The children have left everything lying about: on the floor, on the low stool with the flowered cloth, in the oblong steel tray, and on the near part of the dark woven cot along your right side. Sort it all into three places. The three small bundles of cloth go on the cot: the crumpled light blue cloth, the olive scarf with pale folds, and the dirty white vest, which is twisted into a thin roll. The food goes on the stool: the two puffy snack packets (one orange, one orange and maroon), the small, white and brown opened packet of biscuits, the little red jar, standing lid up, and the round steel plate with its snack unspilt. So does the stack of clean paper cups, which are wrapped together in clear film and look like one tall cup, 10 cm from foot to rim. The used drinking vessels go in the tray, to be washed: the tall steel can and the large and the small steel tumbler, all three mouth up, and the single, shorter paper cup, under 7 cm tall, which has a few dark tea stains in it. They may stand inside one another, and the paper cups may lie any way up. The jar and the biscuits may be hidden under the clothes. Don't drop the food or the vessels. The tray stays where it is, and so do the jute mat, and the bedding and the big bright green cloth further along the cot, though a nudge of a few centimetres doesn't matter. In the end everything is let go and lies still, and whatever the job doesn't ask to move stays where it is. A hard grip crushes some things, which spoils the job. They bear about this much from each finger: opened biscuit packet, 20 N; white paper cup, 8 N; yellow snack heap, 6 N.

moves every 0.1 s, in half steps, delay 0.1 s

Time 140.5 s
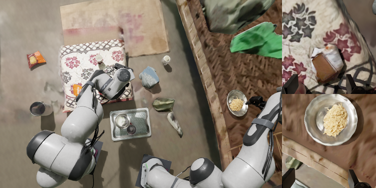C579 R684704256500600500567500425085e599663179 L498786309497599510591507460077e452658214

L455488559510554480500
L455490559513554480500
L452492559515552478500
L452494559515552478500
L449496559517552478500
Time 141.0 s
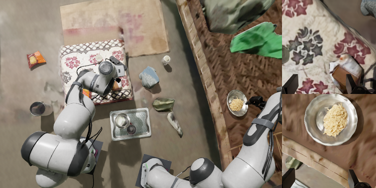C579 R684704256500600500567500425085e599663179 L490784319513598514573500432077e448658216

L448500560517550478500
L445502563519550476500
L446504568519548476500
L448502572519548474500
L451502572519548474500
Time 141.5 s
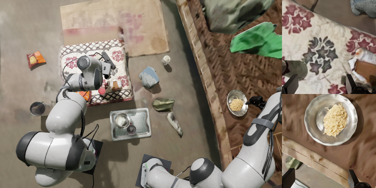C579 R684704256500600500567500425085e599663179 L479784329531594517548500412077e444659220

L452502570516548471500
L451502569513548468500
L449500570511548467500
L447500573510548466500
L445500578508546464500
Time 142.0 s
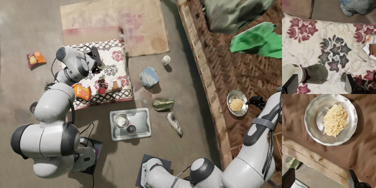C579 R684704256500600500567500425085e599663179 L469784337547587511522500402077e437664229

L443500580508546464500
L441502582505544464500
L441504579504542469500
L449508567503534476500
L455510559501528482500
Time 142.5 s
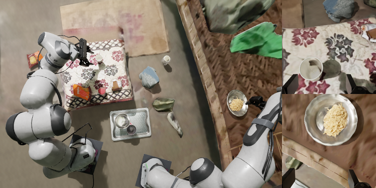C579 R684704256500600500567500425085e599663179 L458782347563577497495500400077e427674242

L461508551499524486500
L465506544499520489500
L466504540501518490500
L468504533501514490500
L470506527501512493500
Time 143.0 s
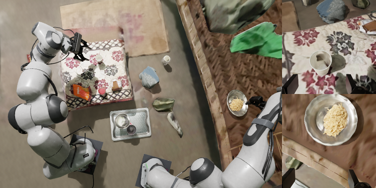C579 R684704256500600500567500425085e599663179 L454782353567573488483499401077e421685251

L471506525501510493500
L473506524503510494500
L471506523503510494500
L474508520501510496500
L478508515501506496500
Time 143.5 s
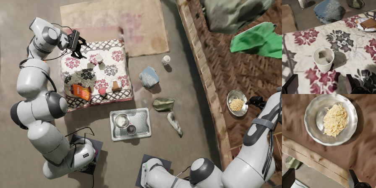C579 R684704256500600500567500425085e599663179 L451782356568572484478499402077e419691255

L482508514
L485508511
L486506506
L487506505
L489504503
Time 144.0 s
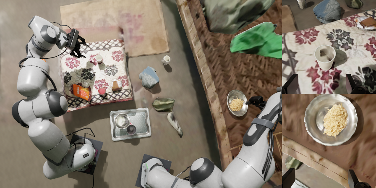C579 R684704256500600500567500425085e599663179 L450783357568571483477499403077e419694257

L490504502
L496502502
hold
hold
hold
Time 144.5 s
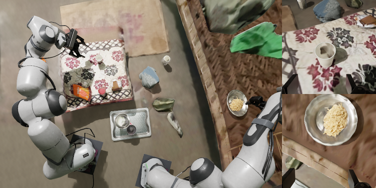C579 R684704256500600500567500425085e599663179 L448784357569570483476500403077e418695257

hold
L508506497
L515512495
L534528490
L549544485
L562558483
L570564485
L573566485
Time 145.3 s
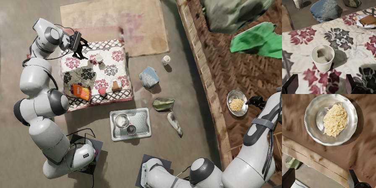C579 R684704256500600500567500425085e599663179 L455790355568570480474498403077e420695258

L572564487
L563558487504494498500
L556552489504494498500
L546540491504494498500
L539532495503492497500
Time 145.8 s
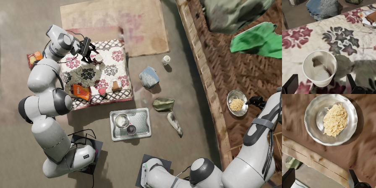C579 R684704256500600500567500425085e599663179 L466801352567571479473498404077e423696259

L532524497503492497500
L525518499503492497500
L520512502504492498500
L516506504504492498500
L513502504504492498473
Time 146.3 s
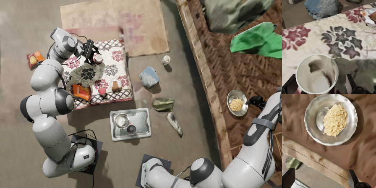C579 R684704256500600500567500425085e599663179 L469804351567571480473498404077e424697260

L510500504504494498473
L510500504504494498476
L511500502503494497487
L510500501503494497500
L506498497
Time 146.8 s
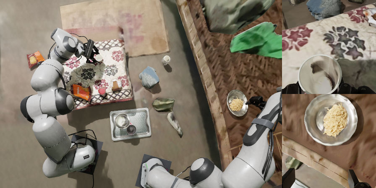C579 R684704256500600500567500425085e599663179 L470805352569571482475499403049e424697260

L501496496
L498494496
L496492496
L497492497
L499496499
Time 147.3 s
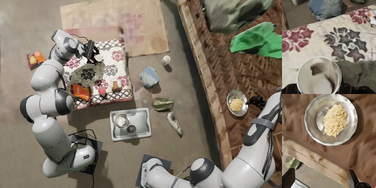C579 R684704256500600500567500425085e599663179 L470805352569571483476500403049e424696259

hold
L500494500
L501488501
L501468501
L500452500
L500432497
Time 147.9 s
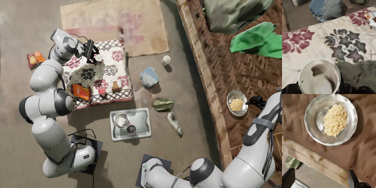C579 R684704256500600500567500425085e599663179 L470802352569571484476501403049e424694258

L500420494
L499428489
L499442489492500500500
L501466487492500500500
L501484487492500500500
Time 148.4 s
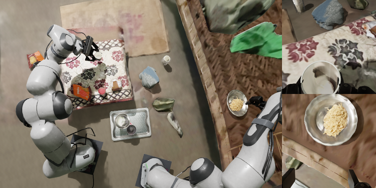C579 R684704256500600500567500425085e599663179 L470790353569571485476503403049e425689255

L501496490492500500500
L501498490492498500500
L500498492493498499500
L500496494493498499500
L500496494493500499500
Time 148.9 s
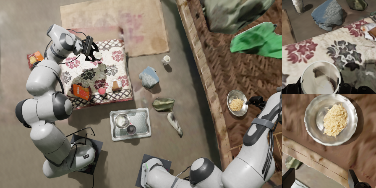C579 R684704256500600500567500425085e599663179 L470790352569571484476502403049e425688255

L500496497
L499496501
L497496506
L499498507
L497502506
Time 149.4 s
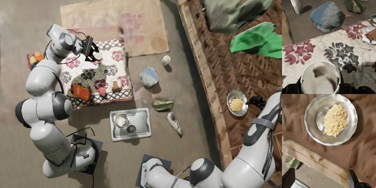C579 R684704256500600500567500425085e599663179 L471789351569570483476499403049e425688255

L499504504
L499506501
L499508501
L499508501
L499506501
L499506501
L499504501
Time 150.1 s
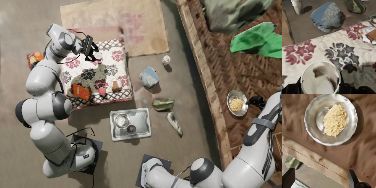C579 R684704256500600500567500425085e599663179 L470789352569570483476499403049e425688255

hold
hold
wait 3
L508498491501502501500
L515496484501504501500
L534492463500510500500
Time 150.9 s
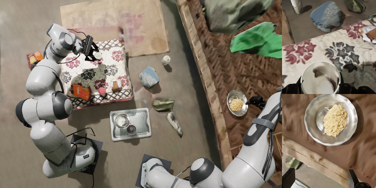C579 R684704256500600500567500425085e599663179 L471790352569570482475499403049e425688255

L548488444501516499500
L560486428503520500500
L564484415503522500500
L564482409504524501500
L561484407506526500500
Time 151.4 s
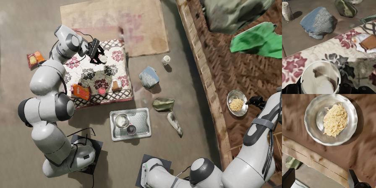C579 R684704256500600500567500425085e599663179 L482789343567569474465499406049e428686254

L561486407506528500500
L559488405504528498500
L558492407504528498500
L560494408504528498500
L560494408504530498500
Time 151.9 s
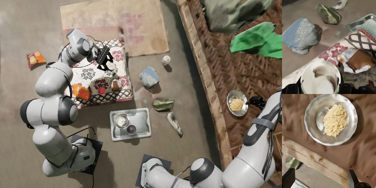C579 R684704256500600500567500425085e599663179 L497788328562568462448500414049e434682251

L558496410506530500500
L558496410506530500500
L555498410504532498500
L555498410506532497500
L554500411506532497500
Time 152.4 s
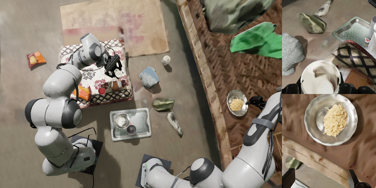C579 R684704256500600500567500425085e599663179 L509788316556568452434500425049e438680250

L554502411506532497500
L553504410504534498500
L551506411504534498500
L551506411504534496500
L550510413504534496500
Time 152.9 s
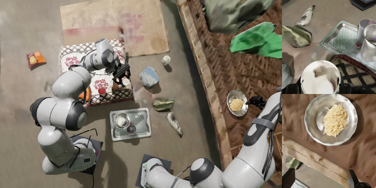C579 R684704256500600500567500425085e599663179 L521790301545567442421501439049e444680250

L548512414504534496500
L548516414503534494500
L550520416503534494500
L550522416501534493500
L550524416500534494500
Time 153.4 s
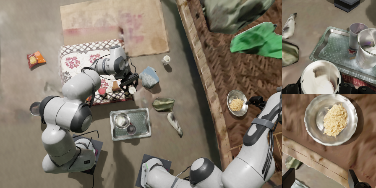C579 R684704256500600500567500425085e599663179 L532793285532567433409502459049e450681250

L547526416500534494500
L547526416500534494500
L544526416501532493500
L544528416501532493500
L543528417500532492500
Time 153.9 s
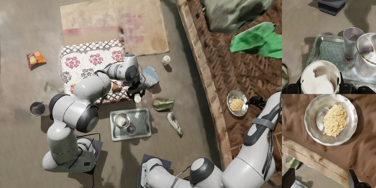C579 R684704256500600500567500425085e599663179 L541798271519566427403502476049e457684251

L540532417501532493500
L540534417501532493500
L542536419501530493500
L540536420500530492500
L542538422500528492500
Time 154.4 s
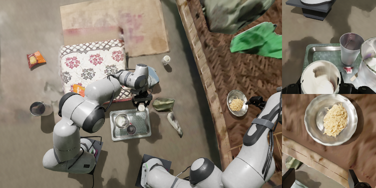C579 R684704256500600500567500425085e599663179 L547804255505565424400502496049e464688252

L540540423501526490500
L540542423501526490500
L538544423501526490500
L538546423501524490500
L536548422501522490500
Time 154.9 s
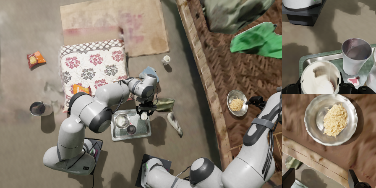C579 R684704256500600500567500425085e599663179 L552812239492563423401503513049e472693252

L533548422501522490500
L530550422501518490500
L529550421501512490500
L525554422501506490500
L516554426502502491500
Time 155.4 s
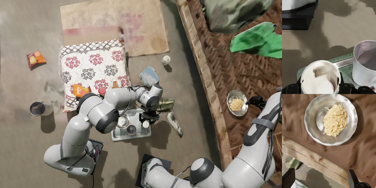C579 R684704256500600500567500425085e599663179 L557821224484563424403504523049e479698252

L509540443501502493500
L505542462503500494500
L505540480504500493500
L505542488504498493500
L502536491503498494500
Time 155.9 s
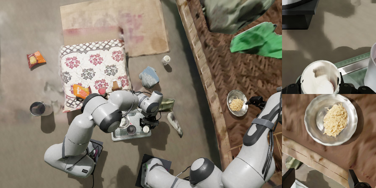C579 R684704256500600500567500425085e599663179 L557829217484563424403505524049e483703252

L503532494503500494500
L503530497504500496500
L506528500505500494500
L509526502505500494500
L510520501504500493500
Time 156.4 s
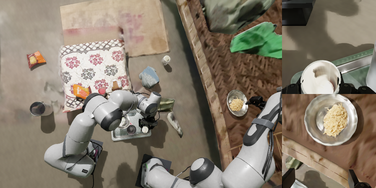C579 R684704256500600500567500425085e599663179 L556834216485562423403504523049e483706253

L510520501504500493500
L510522501504502493500
L509520502504502493500
L510516501504502493500
L510512501504502493500
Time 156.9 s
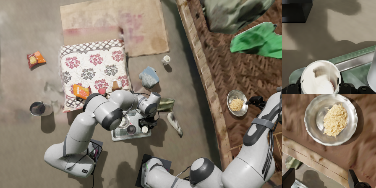C579 R684704256500600500567500425085e599663179 L556836216485562423403504523049e484707253

L509508502504502493521
L509508502504500493521
L509506502504500493518
L506504500504500496508
hold
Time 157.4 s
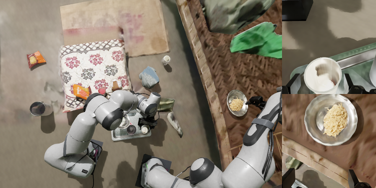C579 R684704256500600500567500425085e599663179 L558838217486564424403506523071e484708253

L498498496
L497496497
L496496499
L496494499
L496494499
L497492497
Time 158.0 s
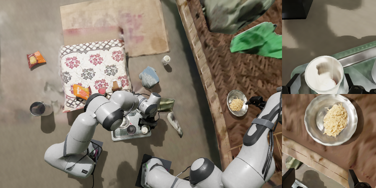C579 R684704256500600500567500425085e599663179 L558838217486564425403507524071e485708253

L499492499
L497494500
L499498501
hold
hold
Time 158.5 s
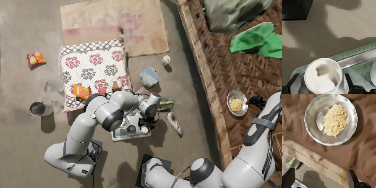C579 R684704256500600500567500425085e599663179 L557837217486565425403506523071e484706253

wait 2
L503494506
L505488515
L510468536
L513450557
L511430577
L507416587
L480410593497496500500
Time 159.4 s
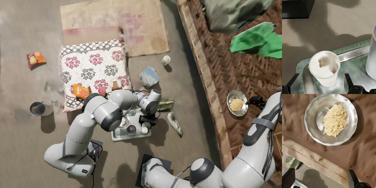C579 R684704256500600500567500425085e599663179 L559830226488566426403507522071e481703253

L456410593500488500500
L439420582500482500500
L425428570501480501500
L422438553501480501500
L423442543503480503500
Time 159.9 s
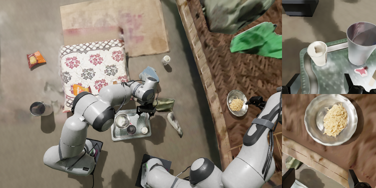C579 R684704256500600500567500425085e599663179 L551818244497568427401508511071e471693252

L427446542506480503500
L433448541509478502500
L433452544510476504500
L430454544510476504500
L430456544512476505500
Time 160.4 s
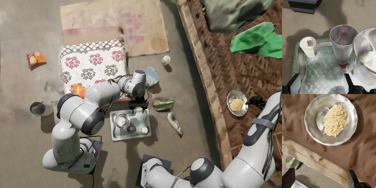C579 R684704256500600500567500425085e599663179 L538809254507571430400506496071e460682248

L428458546512476505500
L427460547512474508500
L427462547512474508500
L426464549510472509500e458454454
L426466549510472509500e461456454
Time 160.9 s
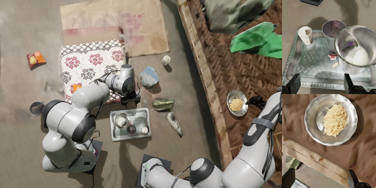C579 R684704256500600500567500425085e599663179 L525803265516575436402504480071e452673241

L427466547509470511500
L428468546509470511500
L428468546509470514500
L428470546509468514500
L428470546509468514500
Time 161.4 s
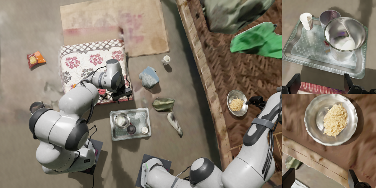C579 R684704256500600500567500425085e599663179 L510798275523580444407501462071e446666234

L427472547508468512500
L427474547506466514500
L426476546506466514500
L426478546506466514500
L427480544508466512500
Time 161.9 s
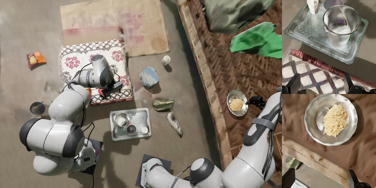C579 R684704256500600500567500425085e599663179 L495794285529584454417498444071e443662227

L427480544508466512500
L427482544506466511500
L426482543506466511500
L424486545506464511500
L424488545506464511500
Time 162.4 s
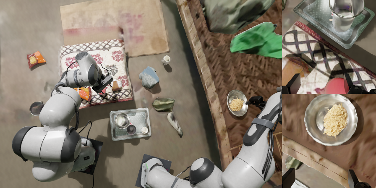C579 R684704256500600500567500425085e599663179 L480790295533588466431498428071e441660222

L426488543506464511500
L426490543508464510500
L425492540508464510500
L424494539508464510500
L424494539509466508500
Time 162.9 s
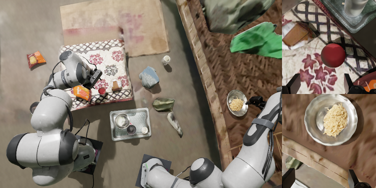C579 R684704256500600500567500425085e599663179 L464789304535592480448501414071e439658219

L424496539509466508500
L424498539509466508500
L424500539509464508500
L424502539509464508500
L422502538512466508500
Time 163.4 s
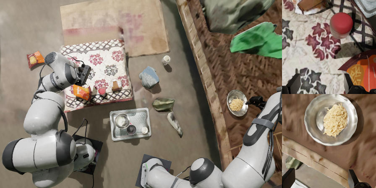C579 R684704256500600500567500425085e599663179 L446788313533594497470508405071e436658217

L424504536512466508500
L424506536512466508500
L424508533512466508500
L424510536512466508500
L424512533512468508500
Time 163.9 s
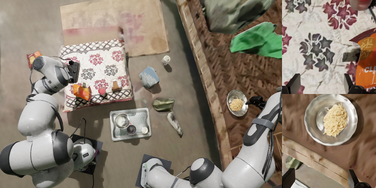C579 R684704256500600500567500425085e599663179 L431788320527595513488517402071e435658216

L424514536513468506500
L424518536515468508500
L424522536515468508500
L425528537512470508500
L424532539512470508500
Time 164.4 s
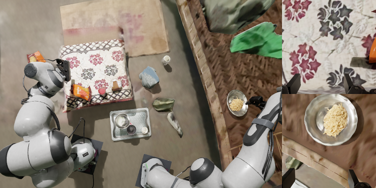C579 R684704256500600500567500425085e599663179 L413788326516594529506529404071e432658217

L424534542512470508500
L424536542513472506500
L425540540513472506500
L424540542512474508500
L424542545512476508500
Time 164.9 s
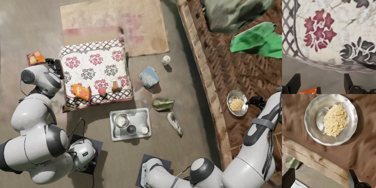C579 R684704256500600500567500425085e599663179 L396790330501591541521540411071e429661221

L424542547512476508500
L423544552513476506500
L422548553512476505500
L422550553512476505500
L422552556510478507500
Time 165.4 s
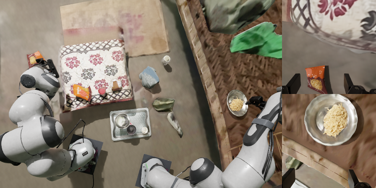C579 R684704256500600500567500425085e599663179 L379794334486587548530550419071e423665229

L423556554510478507500
L423560554509478505500
L423564554509482502500
L423566554509484502500
L427568553507490498500
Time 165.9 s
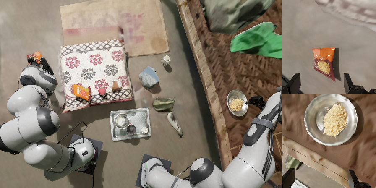C579 R684704256500600500567500425085e599663179 L362799337473582550536557426071e417673237

L433568550506494497500
L451562548504500496500
L462558547504502496500
L474554546504504496500
L482552543504506496500
